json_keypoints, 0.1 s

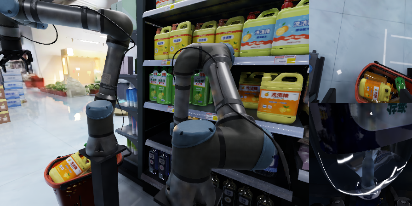R 693 -121 215, 94 -10 34, 11 99 0, 54. L -184 667 530, 7 36 -93, 99 10 12, 88. Camera -396 -396 538, 77 60 -21, 61 -79 0
{"right": {"points": [580.7, -109.0, 174.5, 689.2, -157.7, 214.9, 697.0, -83.9, 214.7]}, "left": {"points": [-193.0, 624.4, 642.1, -131.0, 672.5, 536.6, -237.3, 661.9, 524.1]}}

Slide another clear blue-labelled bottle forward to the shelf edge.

{"right": {"points": [583.4, -109.6, 173.5, 691.9, -158.3, 213.9, 699.7, -84.6, 213.6]}, "left": {"points": [-192.9, 624.2, 642.0, -130.9, 672.5, 536.5, -237.2, 661.7, 523.9]}}
